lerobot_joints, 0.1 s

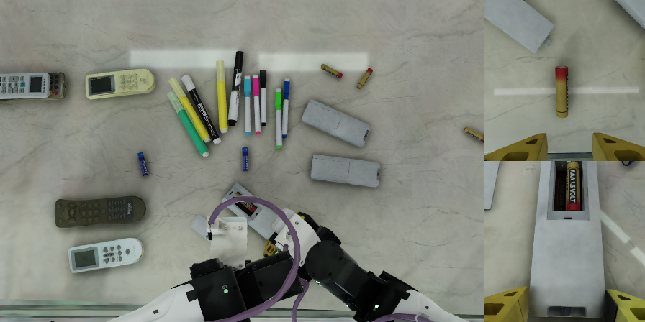R joints 55 83 13 29 3 4, 186 -59 15, 47 58 -67, 77 -64 0, 44. L joints -71 97 62 -53 -7 -71, 117 28 59, 12 -1 -99, 1 -100 1, 26. Camera 151 -1 847, 20 1 -98, 0 -100 -1
{"right_j1.pos": 55.1, "right_j2.pos": 83.4, "right_j3.pos": 12.7, "right_j4.pos": 29.2, "right_j5.pos": 2.8, "right_j6.pos": 3.5, "right_grip.pos": 47, "left_j1.pos": -70.6, "left_j2.pos": 96.7, "left_j3.pos": 62.5, "left_j4.pos": -52.7, "left_j5.pos": -6.9, "left_j6.pos": -70.7, "left_grip.pos": 28}

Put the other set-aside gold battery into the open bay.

{"right_j1.pos": 55.1, "right_j2.pos": 83.4, "right_j3.pos": 12.7, "right_j4.pos": 29.2, "right_j5.pos": 2.8, "right_j6.pos": 3.5, "right_grip.pos": 36, "left_j1.pos": -70.4, "left_j2.pos": 97.9, "left_j3.pos": 61.0, "left_j4.pos": -51.1, "left_j5.pos": -7.4, "left_j6.pos": -71.1, "left_grip.pos": 28}
